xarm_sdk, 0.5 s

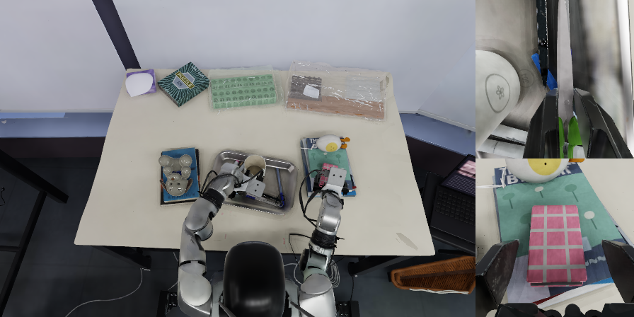R 395 -264 81, 81 -24 -54, -28 -96 1, 74. L 360 25 35, 1 -26 -97, -93 36 -10, 13. Camera -29 23 1052, 45 3 -89, 2 -100 -2
right.set_servo_cartesian([395.0, -263.9, 81.3, 179.3, -57.1, -15.5])
right.set_gripper_position(776)
left.set_servo_cartesian([360.4, 24.9, 34.5, -173.8, -13.9, -112.5])
left.set_gripper_position(139)

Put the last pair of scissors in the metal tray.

right.set_servo_cartesian([395.0, -263.9, 81.4, 179.1, -57.1, -15.2])
right.set_gripper_position(780)
left.set_servo_cartesian([363.8, 28.4, 53.1, -172.6, -13.5, -112.8])
left.set_gripper_position(361)
